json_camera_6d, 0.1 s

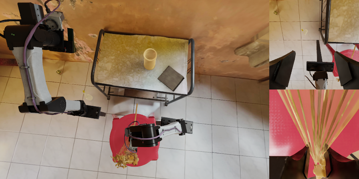R -15 349 1051, -32 60 73, -94 -30 -17, 29. L -335 -201 648, 3 -29 96, 99 12 0, 87. Camera 1574, 2 -22 -97
{"right": {"position": [-0.015, 0.349, 1.051], "rotation": [-0.122, 0.742, -0.659, -0.939, -0.302, -0.167], "gripper": 0.029}, "left": {"position": [-0.335, -0.201, 0.648], "rotation": [0.117, -0.948, -0.295, 0.993, 0.121, 0.003], "gripper": 0.087}}

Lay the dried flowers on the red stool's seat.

{"right": {"position": [0.014, 0.352, 1.076], "rotation": [-0.165, 0.749, -0.642, -0.956, -0.283, -0.085], "gripper": 0.000}, "left": {"position": [-0.335, -0.201, 0.648], "rotation": [0.117, -0.948, -0.295, 0.993, 0.121, 0.002], "gripper": 0.087}}
